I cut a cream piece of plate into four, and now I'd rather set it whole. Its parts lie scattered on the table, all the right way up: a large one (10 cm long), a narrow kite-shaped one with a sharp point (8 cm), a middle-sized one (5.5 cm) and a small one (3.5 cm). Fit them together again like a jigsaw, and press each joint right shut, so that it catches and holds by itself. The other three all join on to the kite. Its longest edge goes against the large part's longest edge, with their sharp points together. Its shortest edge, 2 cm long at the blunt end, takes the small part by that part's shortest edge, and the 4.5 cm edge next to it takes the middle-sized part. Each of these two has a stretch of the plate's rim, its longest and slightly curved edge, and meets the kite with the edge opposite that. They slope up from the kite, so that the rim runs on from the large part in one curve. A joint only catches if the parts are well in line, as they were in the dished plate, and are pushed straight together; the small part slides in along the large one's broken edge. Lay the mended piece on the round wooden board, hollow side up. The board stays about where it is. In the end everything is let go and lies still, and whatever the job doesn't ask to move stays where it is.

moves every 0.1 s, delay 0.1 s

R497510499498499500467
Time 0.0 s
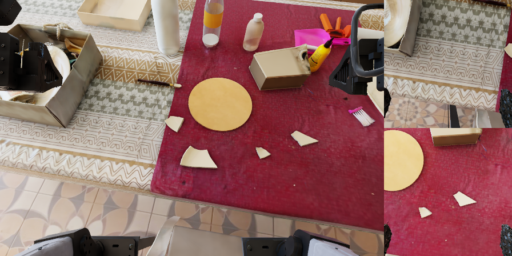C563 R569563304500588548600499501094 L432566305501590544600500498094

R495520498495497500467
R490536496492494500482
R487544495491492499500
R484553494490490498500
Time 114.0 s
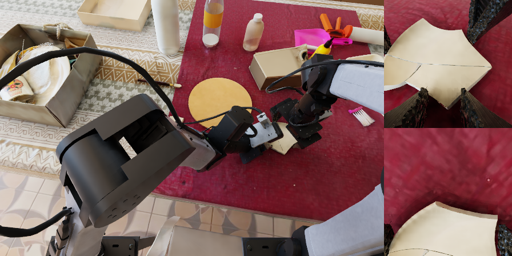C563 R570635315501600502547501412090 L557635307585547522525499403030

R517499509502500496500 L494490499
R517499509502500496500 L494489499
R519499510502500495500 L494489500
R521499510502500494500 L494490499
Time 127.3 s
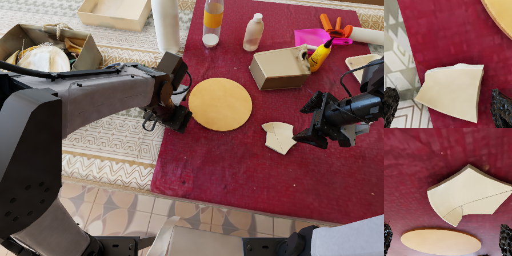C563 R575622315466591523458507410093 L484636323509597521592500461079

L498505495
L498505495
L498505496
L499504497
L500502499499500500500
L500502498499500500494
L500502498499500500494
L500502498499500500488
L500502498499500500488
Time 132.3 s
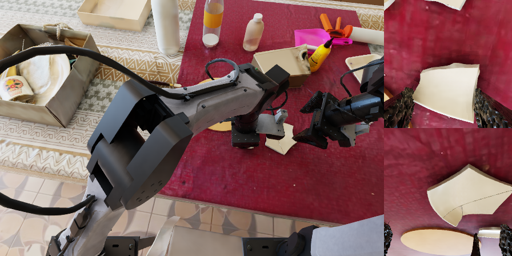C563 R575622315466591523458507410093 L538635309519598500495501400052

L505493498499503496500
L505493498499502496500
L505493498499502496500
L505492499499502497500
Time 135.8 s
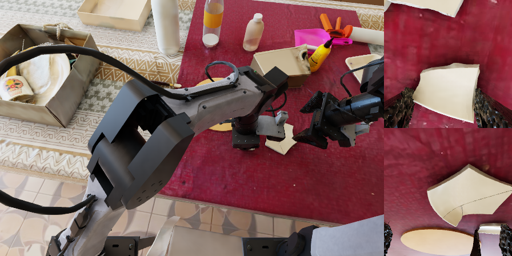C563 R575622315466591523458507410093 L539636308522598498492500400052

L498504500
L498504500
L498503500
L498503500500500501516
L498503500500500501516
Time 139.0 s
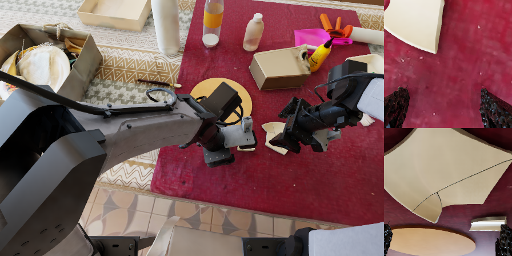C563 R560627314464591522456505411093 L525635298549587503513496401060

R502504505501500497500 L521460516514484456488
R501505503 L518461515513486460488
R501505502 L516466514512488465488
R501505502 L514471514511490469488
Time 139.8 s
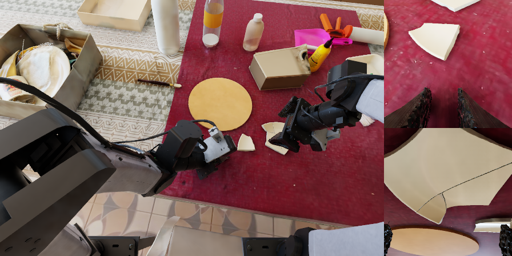C563 R561627315465591524455506411093 L525635298580552529535499406022

R501505501 L509483509503499492500
R501505501 L509484509503499493500
R501505502 L509484509503499493500
R501505501 L508485508503499493500
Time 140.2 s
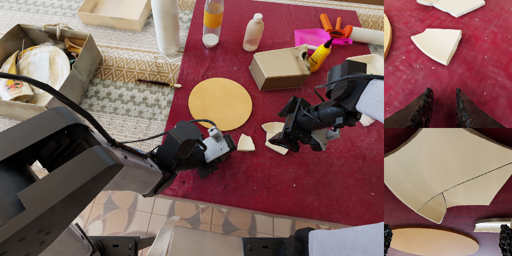C563 R560627315465591524455507411093 L526634298581550530535499406022

R501504500 L508486508502499494500
R501504500 L508486508502500494500
R501504500 L508486508502500494500
R501504500 L508486508502500494500
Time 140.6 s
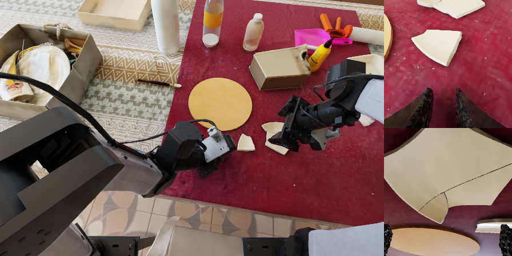C563 R561627315466591524455507411093 L526634298581550530535499406022

R500504500 L508486508502500494500
R500504500 L508486508502500494500
R500504499 L508486508502500494500
R501504499 L508487508502499495500
R501504499 L507488508502499496500
R500504499 L506490507502500497500
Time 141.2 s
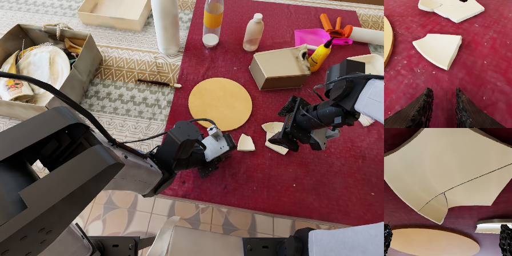C563 R560627315466591524456507411093 L526633299582548530535498407022

R500504499 L506491506502500497500
R500504499 L505492506502500497500
R500504499 L505492506502500498500
R500504499 L505492505
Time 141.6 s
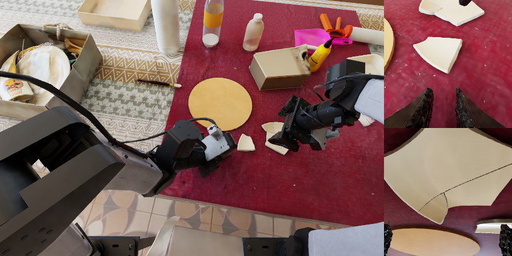C563 R560627315466591524455507411093 L527633299583547530535498407022

R500504499 L505492505
R500503499 L505493505
R500503499 L505493505
R500502499 L505493505
R500502499 L505493505
R500502500 L505493505
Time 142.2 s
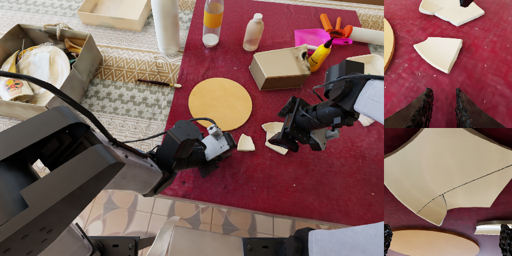C563 R560628315466591524456507411093 L527632299583547531535498407022

R500502500 L504494504
R500502500 L502497502
hold
hold
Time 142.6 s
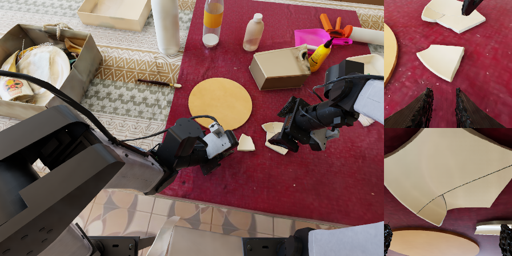C563 R560628315466591524455507411093 L528631300583546531535499407022

hold
hold
hold
hold
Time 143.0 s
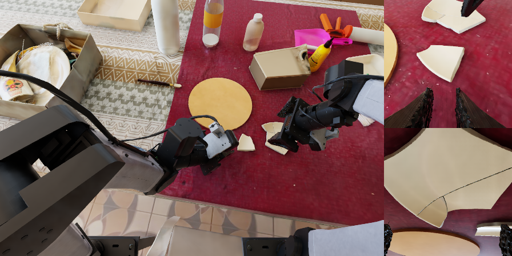C563 R561628315466591523455507411093 L528631300583546531535499407022

R500507500
R500514500
R500517499
R500516500
R500509502
R501504503
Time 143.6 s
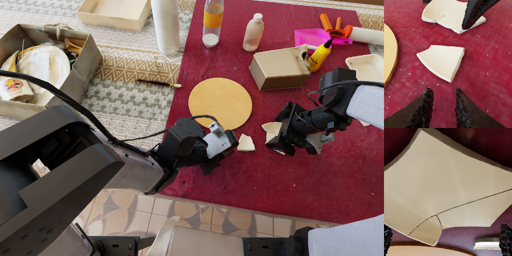C563 R560634314466591522455506411093 L528631300583546531535499407022

R501500503
R500500501
hold
hold
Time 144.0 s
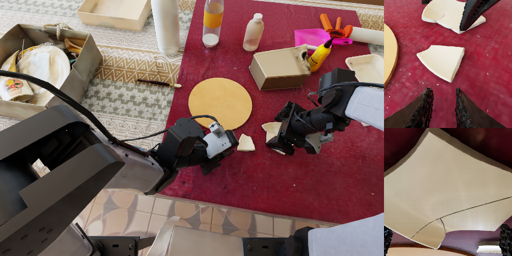C563 R561634315467591524456507411093 L528631300583546531535499407022

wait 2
R500502499
R500504499
R500505497499499500500
R501506496498500499500
R501505496
R501504496
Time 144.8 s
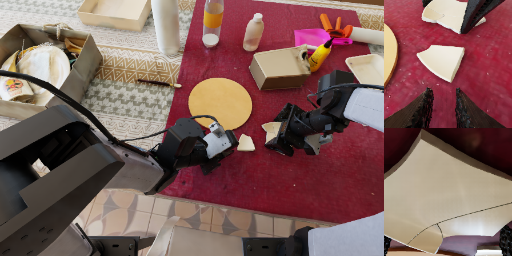C563 R560635315466591523456506411093 L528631300583546531535499407022

R501504496
R501504496
R500502497
R500501499499499500500
R500501499500499500492
R500501499500499500492
R500501499500499500483
R500501499500499500483
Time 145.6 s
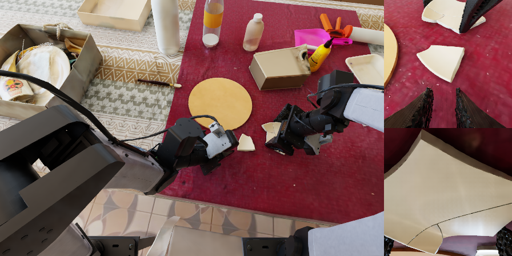C563 R560635315466591523455506411087 L528631300583546531535499407022

R501501500500499500483
R501501500500499500492
R501501499500499500492
R501501499500500499492
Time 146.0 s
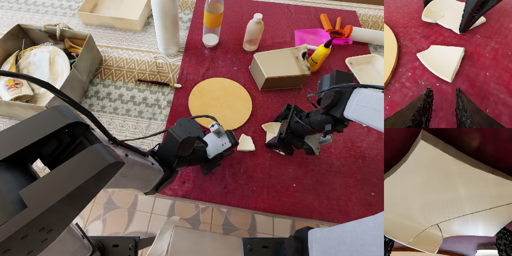C563 R560635315466591523455506411087 L528631300583546531535499407022

R501501499
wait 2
R500492499 L506500501500497500500
R500483499 L512501503500495500500
R497471499497494496490 L515502505500493500500
R493459499494489493490 L515505505500493500500
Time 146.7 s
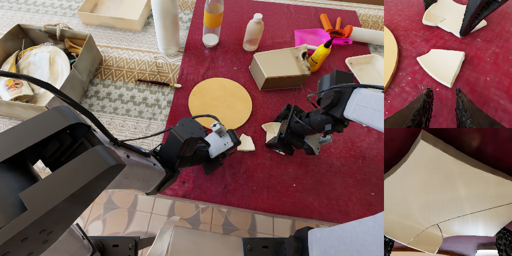C563 R561635314468592521456505410087 L531630301583545533537500407022

R489459501492482488490 L507507505499493500500
R486469497490477485490 L502506505500495500500
R486483489487477484490 L500502505501496499500
R489492485485478483490 L501501504501497499500
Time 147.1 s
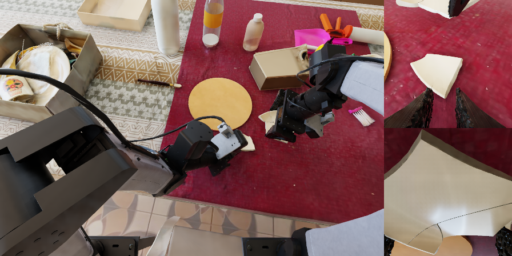C563 R555625318476596512476506403087 L532631301582546535540499408022

R494495486486480483490 L501502503
R496494489489482484490 L501502503
R500500492492486487490 L501502502
R503507492494491490490 L501502502
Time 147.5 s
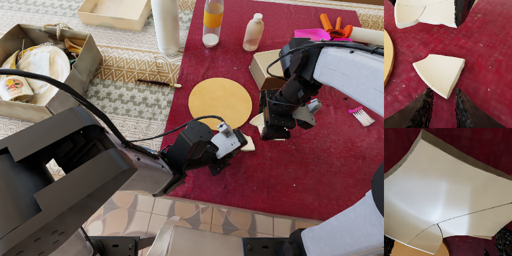C563 R551626316488599500493499400087 L532631301581546536541499409022

R506509494495495494490 L502502502
R506510495497497496490 L502502502
R504507496498498498490 L501502502
R503504497498498498490 L502502502
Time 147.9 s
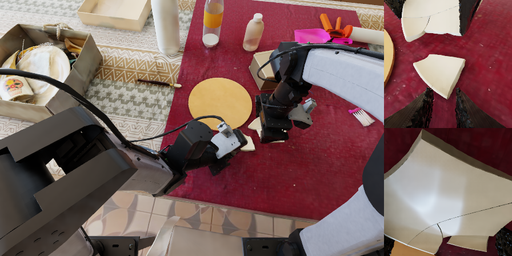C563 R551630314494600495498495400087 L532631301581546536541499409022

R503500500 L502502502
R503499500 L502502502
R502499501 L502502502
R502498501 L502502502
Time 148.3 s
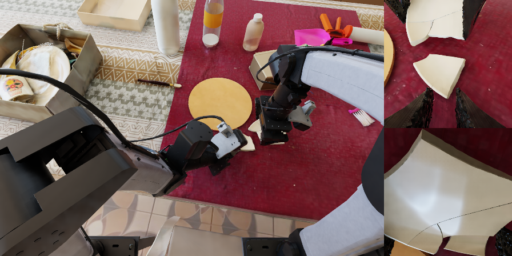C563 R551630314494600494498494400087 L532631301581546536541499409022

R502498501 L501501502
R502498501 L501499502
R502498501 L501498501
R502498501
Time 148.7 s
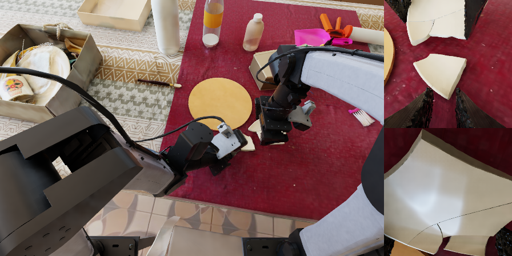C563 R551630314494600494498494400087 L533632302581545537542499409022

R502498501
R502498501
R502497501
R501497501
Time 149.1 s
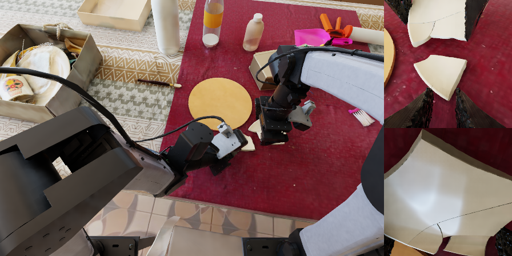C563 R551631314495600494499494400087 L533631302581545537542499409022

R501497501
R501497501
R501497501
R501501499500500501490 L500505500
R500506496501500502490 L501510501
R500509495501501503490 L504512502
R499510493500501504490 L507510503
R498504497501501504490 L508505504
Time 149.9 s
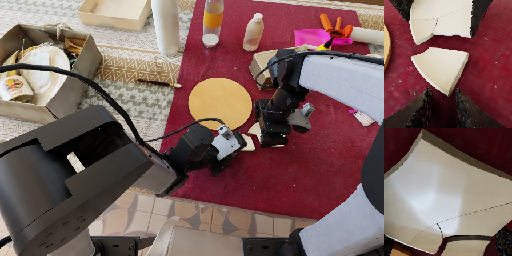C563 R552633312495600493500493400087 L534635302581545537542499409022

R497501500502501504490 L506506502
R498499501502501504490 L502506501
R498499500501501503490 L499506499
R498498499501501503490 L498506499
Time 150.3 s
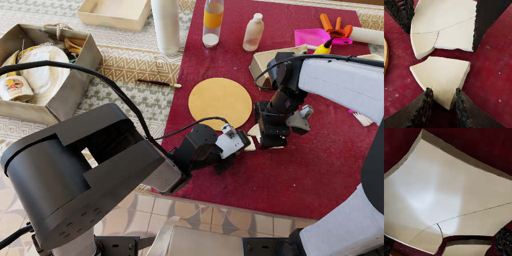C563 R552634313495600494500494400087 L536635303582543538542500409022

R498498499501501503490 L498507498
R498498499501501504490 L498506498
R498498499501501504490 L497506498
R498498498501501503490 L497506498
R498498498501501503490 L497507498
R498498498500501503490 L497507498
R498497499501501504490 L497506498
R498497499501501504490 L497506498
R498497499501501504490 L497506498
R498497499501502503490 L497507498
R498497499501502503490 L497506498
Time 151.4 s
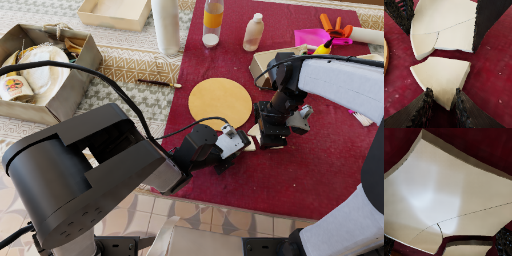C563 R552634313495600494500494400087 L536635303582543538542500409022

R498497499501502503490 L497506498
R498497499501501503490 L497506498
R498497500501501503490 L497506498
R497496500501502503490 L497506498
R497496500501502503490 L497506498
R496497500501502503490 L497506498
R496497500501501503490 L498506498
R495497500501501503490 L498506498
R495497500501501503490 L497506498
R494497500501501503490 L498506498
R494498500501502503490 L498506498
R494498500501502503490 L498506498
R495498500501502503490 L498506498
R495498499500502503490 L497506498
R495498499500502503490 L498506498
R495498499500502503490 L498506498
R495498499500502503490 L498506498
R495498499500502503490 L498506498
R495498499500502503490 L498506498
R496498499500502503490 L498506498
R497498499 L498506498
R498498499 L498505499
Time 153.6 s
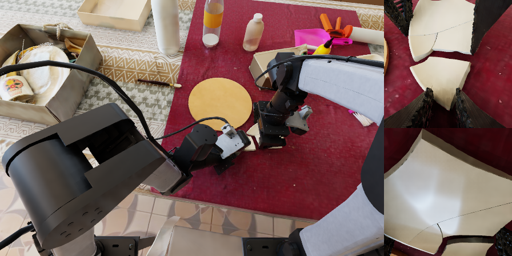C563 R551634313493600494499494400087 L536635303582543538542500409022

R499498499 L498505499
L498505498
L498505498
L498505499
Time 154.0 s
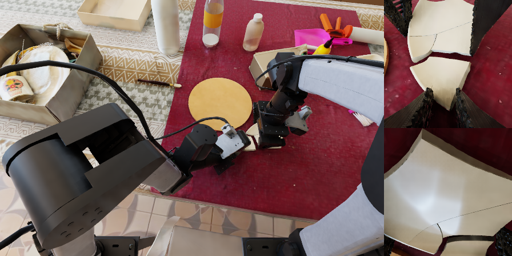C563 R550634312492600494499494400087 L536635303582543538542500409022

L498505499
L498505498
L498505498
L498505498
L498505499
L498505499
L498505499
R499499499 L498505499
L498505499
R498500499 L498505499
R498500500 L498505498
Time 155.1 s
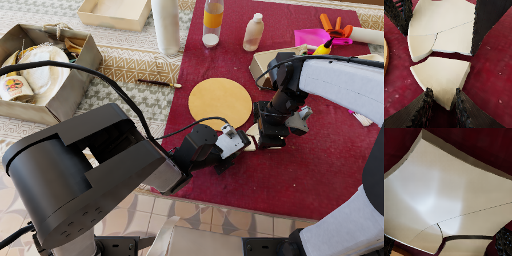C563 R550634312492600495499495400087 L536635303582543538542500409022

R497500500 L498505499
R497500499 L498505499
R497500499 L498505498
R497501499 L498505498
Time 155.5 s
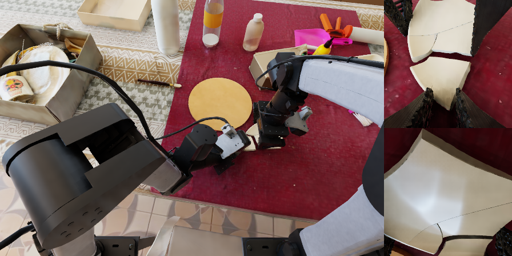C563 R550634312492600495498494400087 L536635303582543538542500409022

R496501500 L498505498
R496501500 L498505499
R497500500 L498505499
R497501500 L498505499
R498500501 L498505498
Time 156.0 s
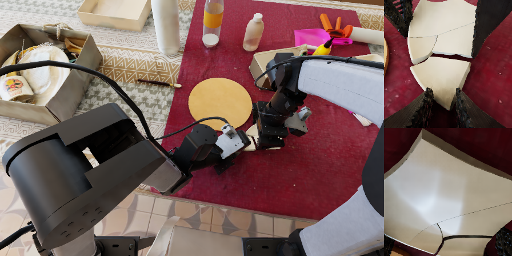C563 R549634312492600494498494400087 L536635303582543538542500409022

R498500501 L498505498
R498500501 L498505499
R498500501 L498505499
R498500501 L498505498
R497500501 L498505499
R498500501 L498505499
R498500501 L498505498
R498500501 L498505498
R498500501 L498505499
R498500501 L498505499
R498500501 L498505499
L498505498
L498505498
L498505499
L498505499
L498505498
L498505499
R498500501 L498505499
R498500501 L498505499
R497500500 L498505498
R496501500 L498505498
R495501500 L498505499
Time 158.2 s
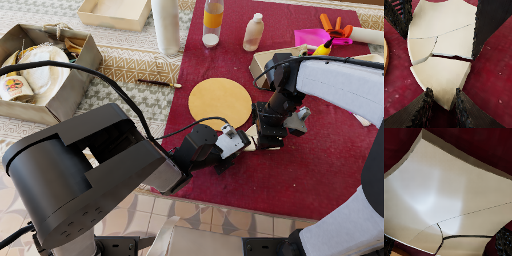C563 R549634312493600494499494400087 L536635303582543538542500409022

R495501500 L498505499
R493501499 L498505499
R491500499500500503490 L498505499
R490500498500500504490 L498505498
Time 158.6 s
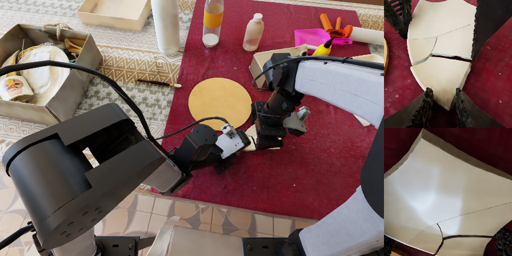C563 R549634312494600494499494400087 L536635303582543538542500409022

R488500498499500506490 L498505499
R487500497499500507490 L498505499
R485500497499500507490 L498505498
R484500496499500508490 L498505499
R482500496498499509490 L498505499
R483499496498500509490 L498505499
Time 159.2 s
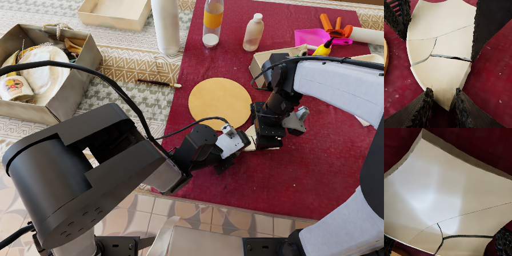C563 R548634312495600494499494400087 L536635303582543538542500409022

R485499496498500509490 L498505499
R485499496498500509490 L498505499
R485499496498500509490 L498505498
R485499496498500509490 L498505499
R485499496498500509490 L498505499
R485499496498500508490 L498505498
R485499496498500508490 L498505499
R487499497499500507490 L498505499
R489499497499500506490 L498505499
R491500498499500506490 L498505498
R493500498499501505490 L498505498
R493500498499501505490 L498505499
R492500498500500505490 L498505499
R492500498500500505490 L498505499
R492500498499500505490 L498505499
R493499498499500505490 L498505499
R493499498499500505490 L498505498
R493499498499500505490 L498505499
R493499498499500505490 L498505499
R493499498499500505490 L498505499
R493499498499500505490 L498505499
R493499498499500504490 L498505498
R493499498499500504490 L498505498
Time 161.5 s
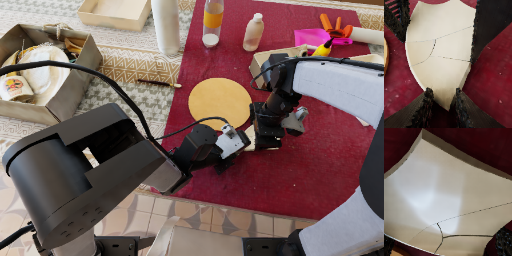C563 R548634312494600494499494400086 L536635303582543538542500409022

R493499498500500504490 L498505498
R493499498500500504490 L498505498
R501495500499500504490 L493501496
R509490502499500504490 L488497494
R504477509500500505490 L484494492
R499465516501499504490 L483490490
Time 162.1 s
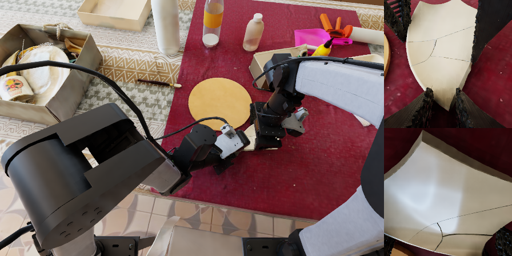C563 R547634311488599494499493400086 L535635303582543538542500409022

R487467534504498504490 L487489491
R478478548506498505490 L492489492
R476496546503498503490 L495489494
R477511542499499501490 L496490494
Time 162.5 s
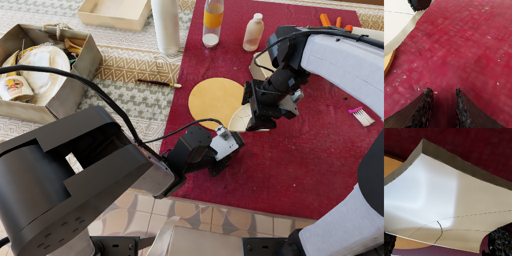C563 R535621325470595501504502400085 L532635302580546539544499410022

R483515538498500500490 L497489495
R487512540500501499490 L497489495
R491511538501501498490 L497479495
R493514535501501497490 L497468495
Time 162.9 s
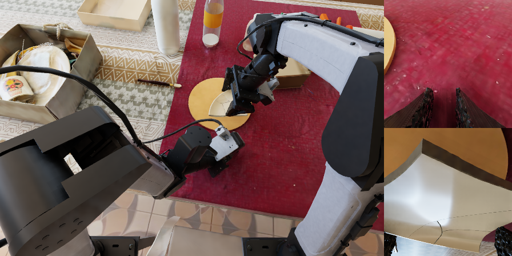C563 R523621336459591500506503400085 L531635301580547538544499410022

R500523526500502494490 L489456496501502498500
R506532519500502492490 L485443499503502496500
R513536514500503490490 L478440503506502494500
R517536515502503489490 L474446502506503493500
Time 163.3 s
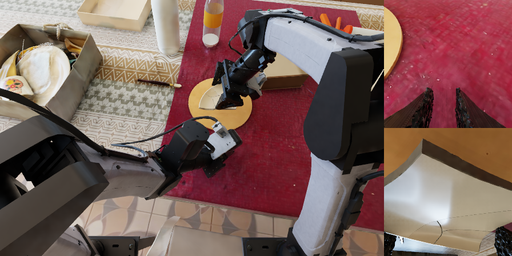C563 R518623339454589498507501400085 L525627301577551538546497411022

R519532515503503489490 L474459499506505494500
R520530513502502488490 L476466497506506494500
R520527513502502488490 L484468496507507494500
R520526513502502488490 L490468497509507493500
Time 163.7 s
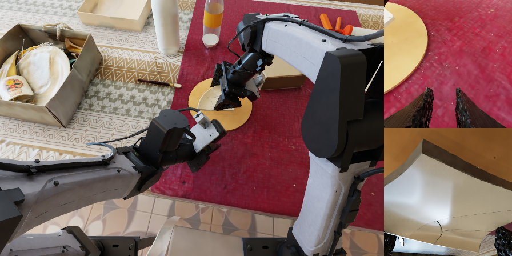C563 R517625340453588499506502400085 L516623301576553538548495412022

R520525513502502488490 L498469498510507492500
R520525513502502488490 L503469499510506492500
R520525513502502488490 L506469500510506492500
R520524513502502488490 L507467502511505491500
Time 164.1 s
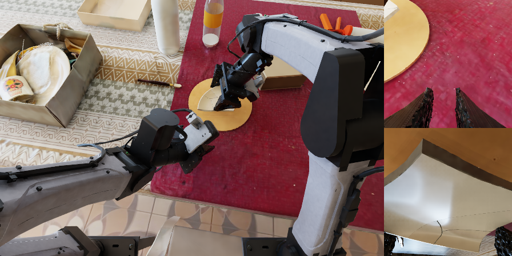C563 R517625340453588498506501400085 L513624300576555536546493412022

R520524513503502488490 L507466503512505491500
R520520512503502488490 L507465503512505491500
R520516512504502488490 L507465503512505491500
R520516511503502488490 L507465503512504491500
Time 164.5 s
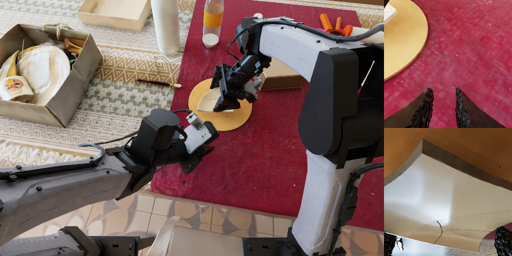C563 R517627340453588498506501400085 L513624300576555535546493411022

R521516510503502488490 L507465504512504491500
R521516510503502488490 L506465504512504491500
R520516510503502488490 L507465504512504491500
R520516510503502488490 L507465504512504491500
R521516510503502488490 L507465504512504491500
R521516510503502488490 L507465504512504491500
R521516510503502488490 L506465504512504491500
R521516510503502488490 L506469504511504492500
R521516509502502488490 L505476504509503493500
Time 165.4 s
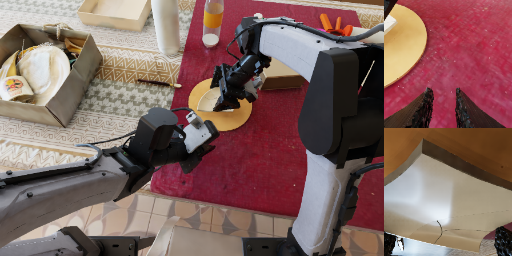C563 R517627341453588498506502400085 L513621300578552535544495410022

R520516508502502488490 L505482504507502494500
R518514506502501489490 L504482504507502495500
R516510506502501490490 L504482505507501495500
R516510506502501490490 L504482505507501495500
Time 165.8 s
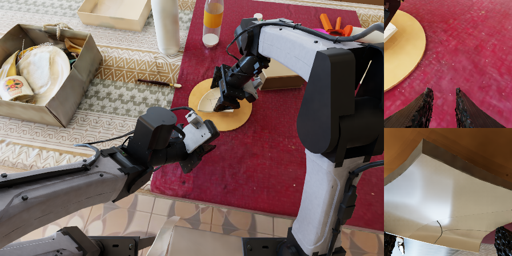C563 R518629341454589499506502400085 L514620299578551535543495410022

R516510505502501490490 L504482505507501495500
R516510505502501490490 L504482505507501495500
R516510505502501490490 L504482505507501495500
R516510504501501490490 L504482505507501495500
R516510504501501490490 L504482505507501495500
R515509504501501490490 L504484505506501495500
R514508504501501491490 L503488504505501496500
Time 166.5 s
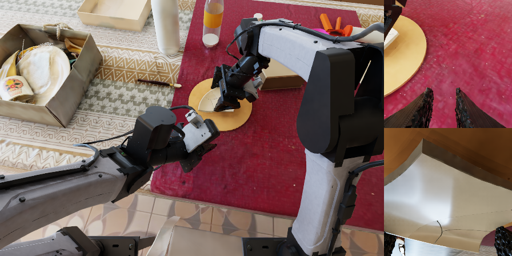C563 R518629342456590499506502400085 L514618300580549536543497410022

R514507504501501491490 L502493502503501497500
R513507504501501492490 L501496501
R513507504501501492490 L500498501
R513506504501501492490
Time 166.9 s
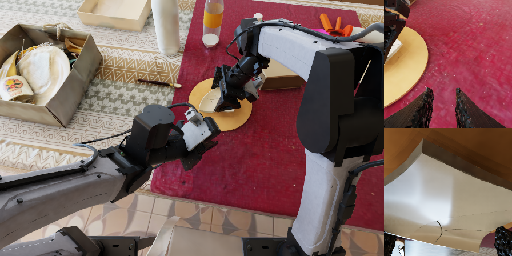C563 R518630342456590499506502400085 L515616301581546537542499409022

R513506504501501492490
R513506504501501492490
R513506504501501492490
R513506504501501492490
